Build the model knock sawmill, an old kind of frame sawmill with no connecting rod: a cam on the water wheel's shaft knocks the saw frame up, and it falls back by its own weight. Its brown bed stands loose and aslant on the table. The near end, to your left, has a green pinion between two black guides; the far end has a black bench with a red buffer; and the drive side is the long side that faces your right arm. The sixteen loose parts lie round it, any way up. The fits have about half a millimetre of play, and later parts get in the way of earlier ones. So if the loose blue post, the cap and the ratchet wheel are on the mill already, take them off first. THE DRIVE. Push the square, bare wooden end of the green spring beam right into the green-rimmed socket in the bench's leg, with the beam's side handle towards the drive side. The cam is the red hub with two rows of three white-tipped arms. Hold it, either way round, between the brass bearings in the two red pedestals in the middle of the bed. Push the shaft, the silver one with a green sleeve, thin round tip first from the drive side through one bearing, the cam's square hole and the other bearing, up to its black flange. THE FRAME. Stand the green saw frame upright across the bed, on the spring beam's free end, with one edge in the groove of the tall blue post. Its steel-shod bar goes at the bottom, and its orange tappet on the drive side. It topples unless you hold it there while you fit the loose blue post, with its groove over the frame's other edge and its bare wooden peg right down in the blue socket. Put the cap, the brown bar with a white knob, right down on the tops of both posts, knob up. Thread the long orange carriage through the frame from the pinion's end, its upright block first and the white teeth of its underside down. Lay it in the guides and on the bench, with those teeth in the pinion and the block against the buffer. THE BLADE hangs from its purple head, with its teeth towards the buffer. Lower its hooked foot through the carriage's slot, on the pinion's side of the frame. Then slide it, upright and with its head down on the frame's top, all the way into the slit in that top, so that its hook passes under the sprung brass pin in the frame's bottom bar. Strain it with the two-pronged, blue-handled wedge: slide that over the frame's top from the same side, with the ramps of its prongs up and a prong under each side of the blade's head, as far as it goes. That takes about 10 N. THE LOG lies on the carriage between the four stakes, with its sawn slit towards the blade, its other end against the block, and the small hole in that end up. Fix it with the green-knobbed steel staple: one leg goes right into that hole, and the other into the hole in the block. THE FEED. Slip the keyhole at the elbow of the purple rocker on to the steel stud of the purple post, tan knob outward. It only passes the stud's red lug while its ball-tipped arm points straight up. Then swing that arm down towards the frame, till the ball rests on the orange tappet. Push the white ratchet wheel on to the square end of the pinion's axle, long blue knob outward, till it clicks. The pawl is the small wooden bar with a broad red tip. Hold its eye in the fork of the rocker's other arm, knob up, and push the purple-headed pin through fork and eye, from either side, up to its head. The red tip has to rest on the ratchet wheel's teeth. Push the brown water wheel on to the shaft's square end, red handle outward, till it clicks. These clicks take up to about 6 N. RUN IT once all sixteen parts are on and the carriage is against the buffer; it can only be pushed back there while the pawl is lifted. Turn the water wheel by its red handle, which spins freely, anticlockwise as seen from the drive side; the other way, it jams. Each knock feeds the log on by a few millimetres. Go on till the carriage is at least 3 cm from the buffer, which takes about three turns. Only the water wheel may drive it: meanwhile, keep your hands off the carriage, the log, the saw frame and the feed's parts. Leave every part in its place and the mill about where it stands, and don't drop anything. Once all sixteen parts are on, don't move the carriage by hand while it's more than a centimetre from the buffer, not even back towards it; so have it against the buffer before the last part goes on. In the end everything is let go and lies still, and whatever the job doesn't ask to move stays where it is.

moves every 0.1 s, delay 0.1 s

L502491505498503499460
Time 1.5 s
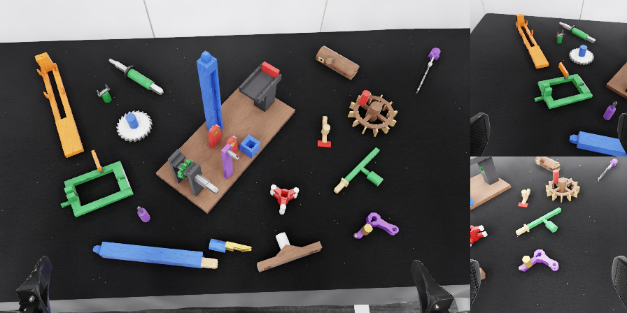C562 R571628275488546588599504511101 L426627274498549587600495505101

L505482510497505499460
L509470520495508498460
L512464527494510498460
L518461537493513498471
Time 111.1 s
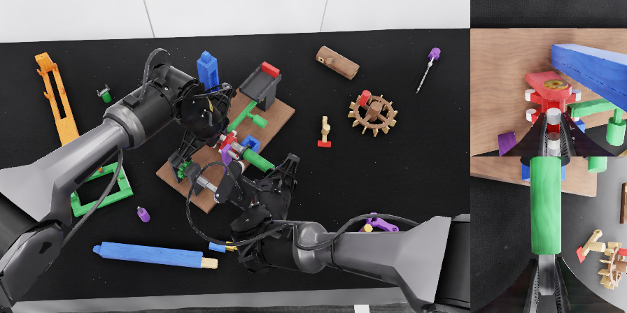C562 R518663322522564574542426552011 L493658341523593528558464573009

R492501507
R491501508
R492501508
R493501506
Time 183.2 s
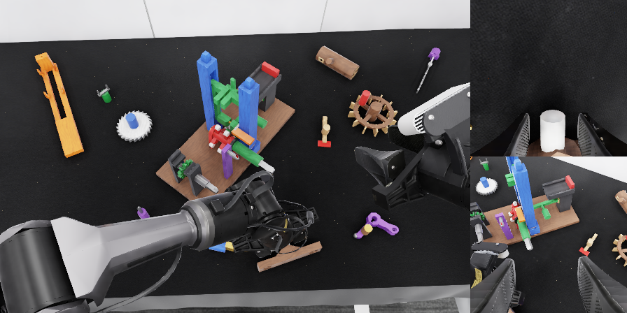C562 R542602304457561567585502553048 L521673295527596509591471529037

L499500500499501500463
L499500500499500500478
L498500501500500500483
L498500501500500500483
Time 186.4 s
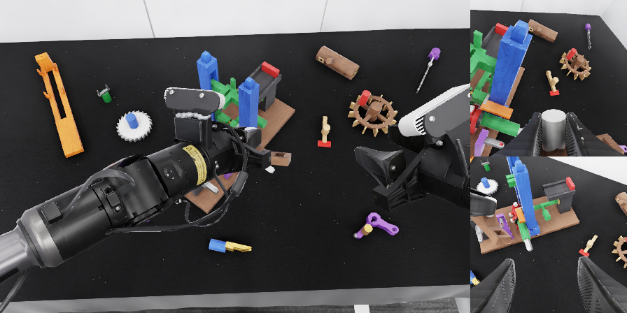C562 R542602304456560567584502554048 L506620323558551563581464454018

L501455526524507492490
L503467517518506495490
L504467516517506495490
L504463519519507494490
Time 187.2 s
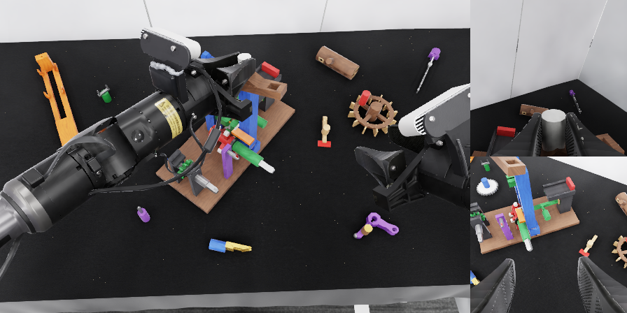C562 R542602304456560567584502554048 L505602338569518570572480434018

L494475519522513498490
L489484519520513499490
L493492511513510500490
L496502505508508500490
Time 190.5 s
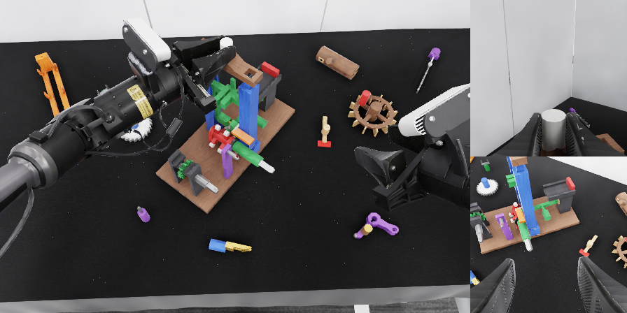C562 R542602304456560567584502554048 L498606348582500558558501418018

L500508500
L500509499
L500507499
L500508499
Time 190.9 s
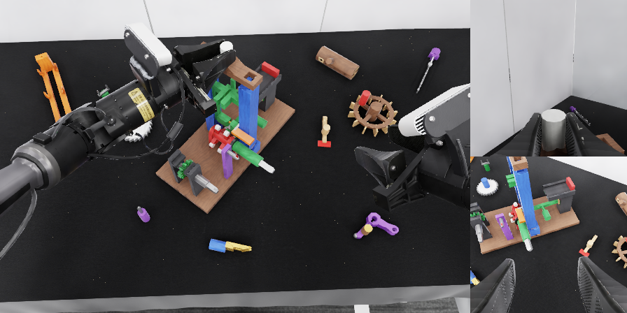C562 R542602304456560567584502554048 L498609348581500558558501419018

L500509499499501501500
L500509499
L501511500
L501512499498500502500
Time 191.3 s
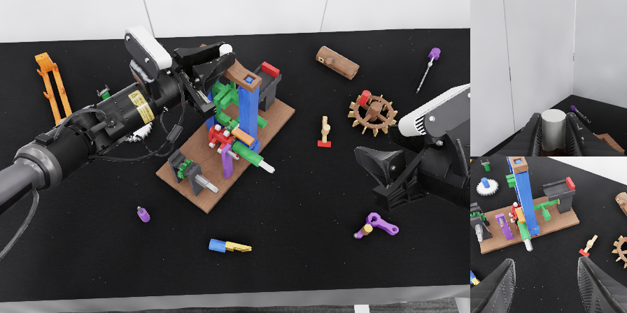C562 R542602304456560567584502554048 L498611348582500558558501418018

L501509499
L500510499
L500513500497500502500
L500513500497500502500
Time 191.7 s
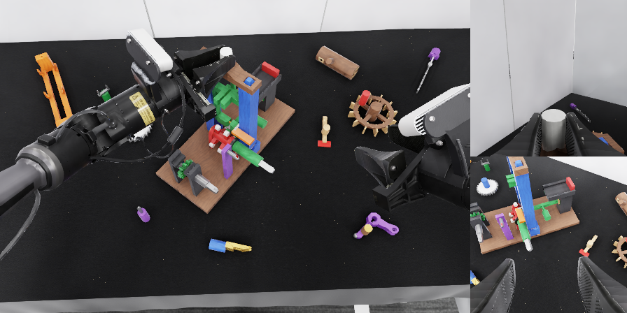C562 R542602304456560567584502554048 L498611348582500558558501418018

L500514500497500503500
L500516500497500503500
L500516500497500503500
L501515500497500503500
L501515500496500503500
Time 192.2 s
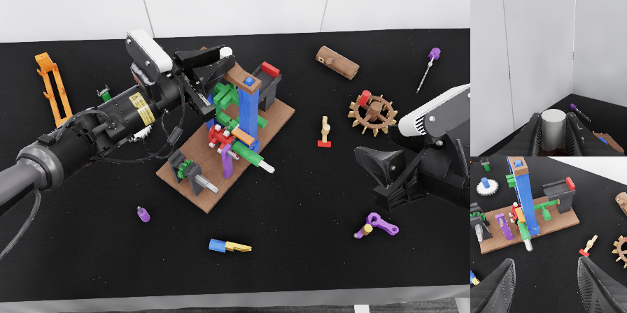C562 R542602304456560567584502554048 L498611348582500558558502418018

L500516501496500503500
L500515501496500503500
L500514501497500503500
L500514500497500503500
L500513501497499502500
L501503499499500501525
L501494498501501499525
L496491493502502499514
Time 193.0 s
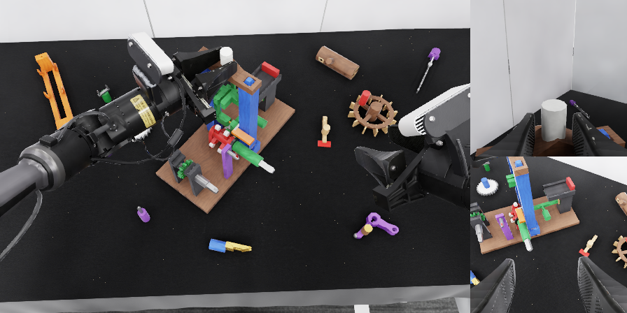C562 R542602304456560567584502554048 L498614348582502557557500418041

L489487490503501498500
L480488484503501498500
L472487479504500498500
L470486490502494499517
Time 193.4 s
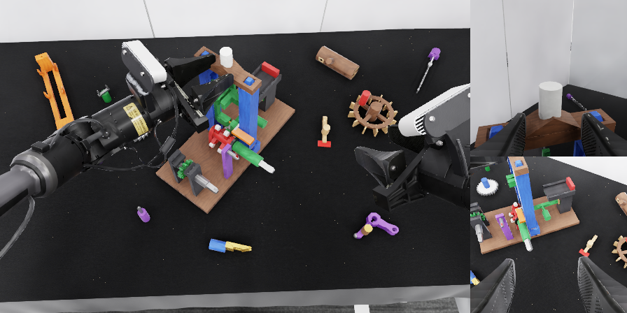C562 R542602304456560567584502554048 L493617344582505557557499418043

L470485502501488500517
L469486514499483501508
L467491521496480502500
L464496523495479503500
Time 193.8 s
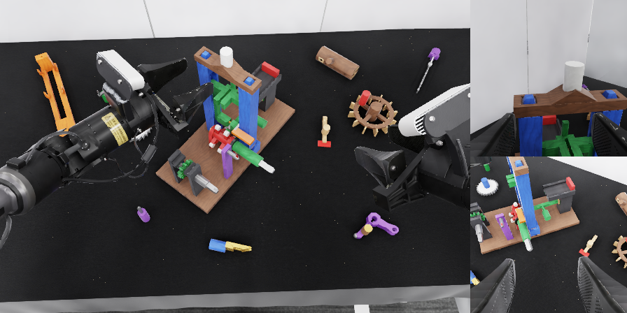C562 R542602304456560567584502554048 L484619346572511568569496428059

L462499522494479504500
L473493514497486502500
L473495512497486502500
L470497513496485503500
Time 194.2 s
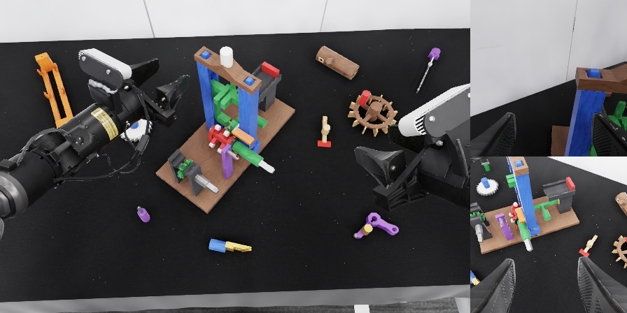C562 R542602304456560567584502554048 L473625351557523579582494442059

L475493511498488502500
L472496511497487502500
L469497511496486503500
L474494509497489502500
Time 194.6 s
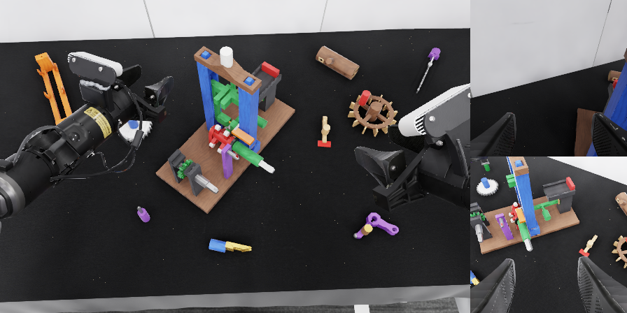C562 R542602304456560567584502554048 L464631354543535583590492457059

L472495509496488502500
L470497509495487502500
L475494508497489502500
L473497507496488501500
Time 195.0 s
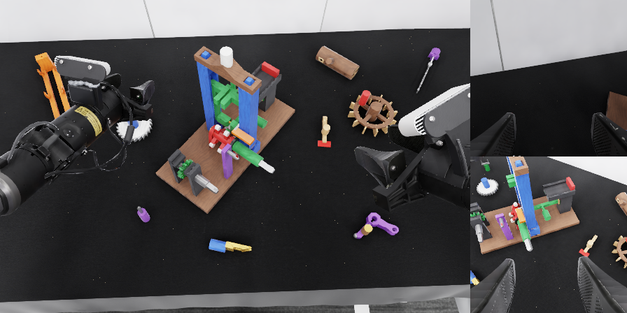C562 R542602304456560567584502554048 L454637355530546584595493470059

L470501506494487501500
L476498506496490501500
L475501505494489502500
L472504504492487501500
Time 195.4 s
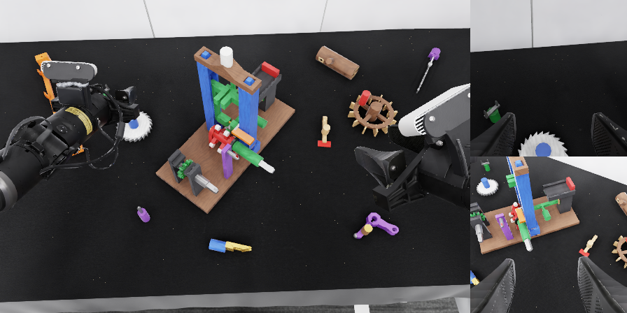C562 R542602304456560567584502554048 L445642355517555581598494483059

L478499504494490500500
L476502501493489500500
L473504500491488501500
L468507499489485501500
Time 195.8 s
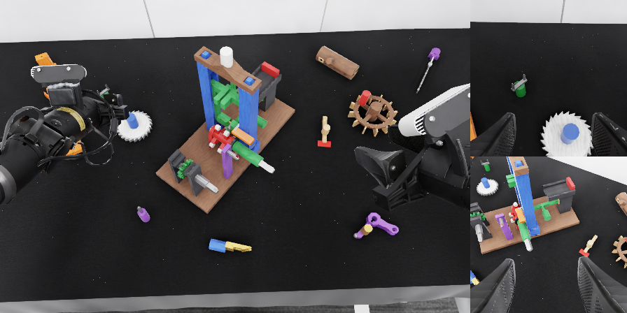C562 R542602304456560567584502554048 L437649353505567574600494498059

L466509497488484500500
L468508496488483499500
L469507496488483498500
L471505496488483498500
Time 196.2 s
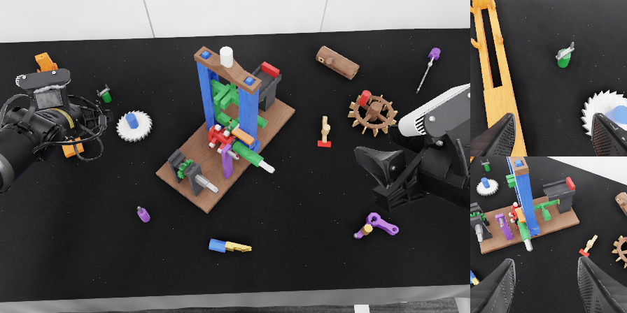C562 R542602304456560567584502554048 L425656349491580560598497518059

L473504496489484498500
L483498499494489498500
L487498502496491498500
L489497505498492498500
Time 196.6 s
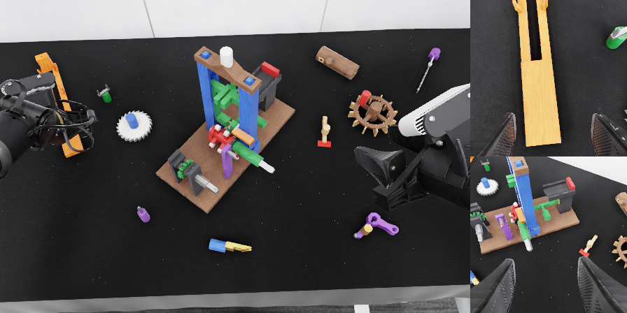C562 R542602304456560567584502554048 L418661346484587547595500532059

L489498505498492498500
L492495506500495498500
L496494508502497498500
L499493511504499499500
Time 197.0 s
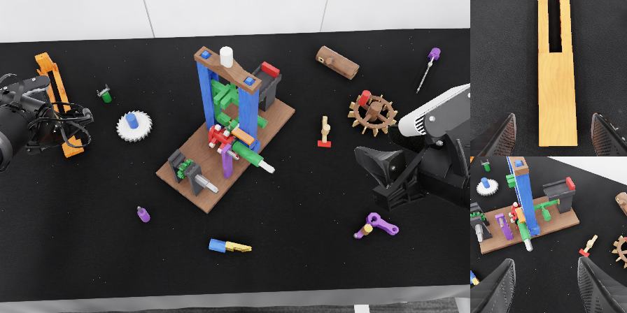C562 R542602304456560567584502554048 L415665345482590539592501539059

L500493512505500499500
L500493514505500499500
L499493515506501499500
L499492515506501499500
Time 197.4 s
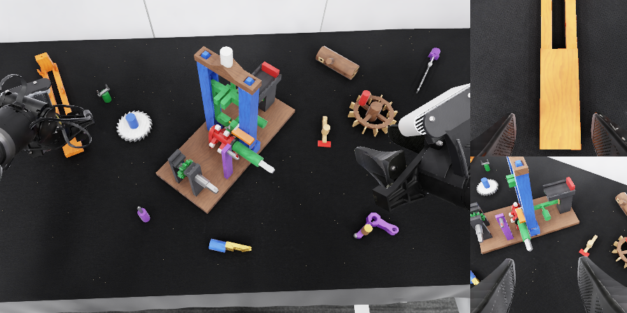C562 R542602304456560567584502554048 L414668345482591538592502540059

L500489515507501500500
L501487513506501500500
L502485512506501500500
L502485512506501499500
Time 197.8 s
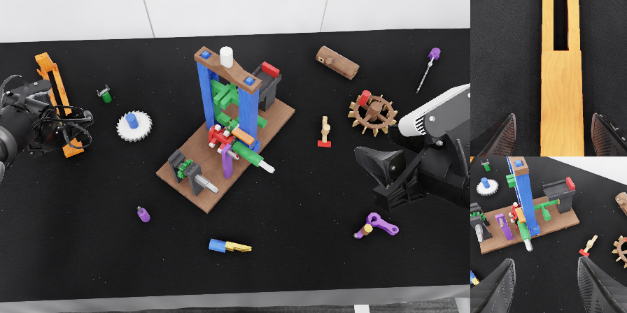C562 R542602304456560567584502554048 L414669346482591538591502541059

L502485512506501499500
L502485512506502500500
L502487510505502500500
L501490506504501500500
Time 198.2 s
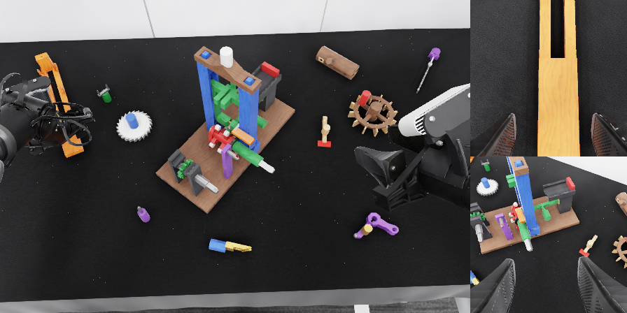C562 R542602304456560567584502554048 L414667348482590540591500541059

L500493503
L500495502
L500498501
hold
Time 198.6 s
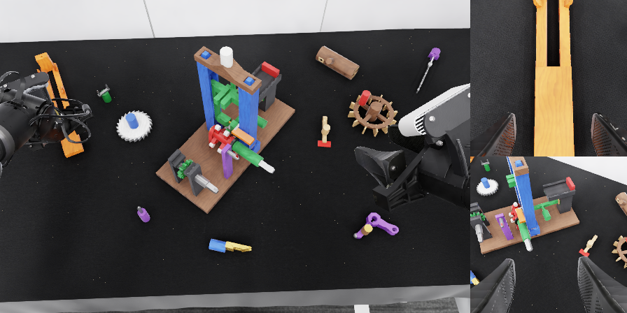C562 R542602304456560567584502554048 L414665349482589543592499540059

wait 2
L498506503
L497512506
L497516508
L497515505
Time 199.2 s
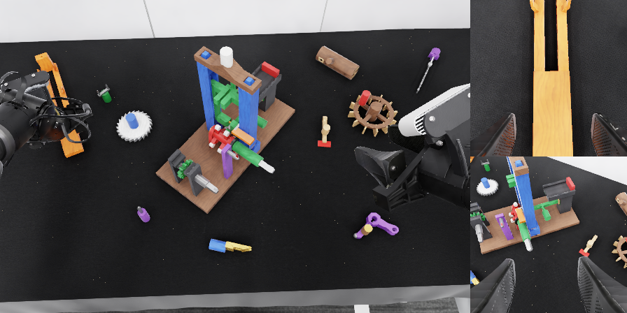C562 R542602304456560567584502554048 L414667350482588544592499539059

L497514504
L498512504
L497513504
L497513504
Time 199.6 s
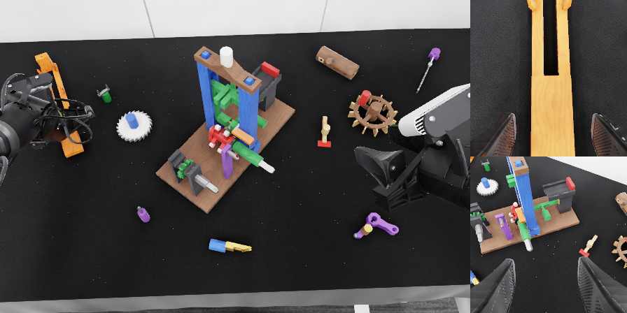C562 R542602304456560567584502554048 L413669352482588544592499539059

L498511502
L498511502
L498511503
L498510502
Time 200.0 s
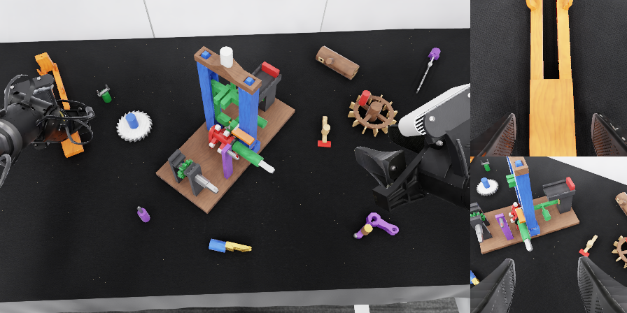C562 R542602304456560567584502554048 L413671353482588544592499539059

L498508501
L498506500
L499506499
L499506499
L499506499
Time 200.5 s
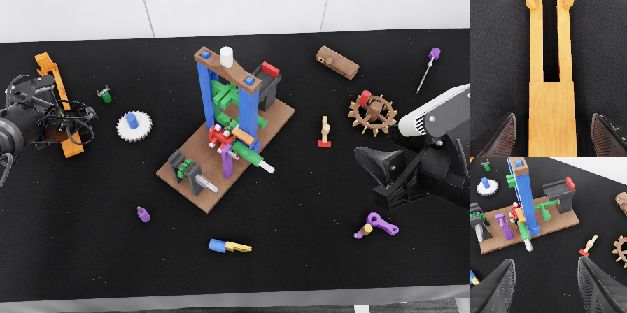C562 R542602304456560567584502554048 L412672353482588544592499539059

L499505499
L499503499
hold
hold
